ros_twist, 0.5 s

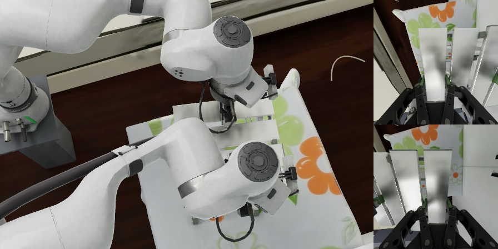R 534 -224 381, 1 3 -100, -13 -99 -3, 56. L 567 -25 366, 1 -11 -99, -16 -98 11, 56. Camera 375 -351 1439, 8 28 -96, 96 -27 0

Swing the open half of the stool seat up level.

right_twist: {linear: {x: -0.001, y: -0.012, z: -0.002}, angular: {x: 0.02, y: 0.00, z: 0.00}}
right_gripper: {position: 0.016}
left_twist: {linear: {x: 0.001, y: 0.001, z: 0.000}, angular: {x: 0.02, y: 0.01, z: 0.00}}
left_gripper: {position: 0.016}
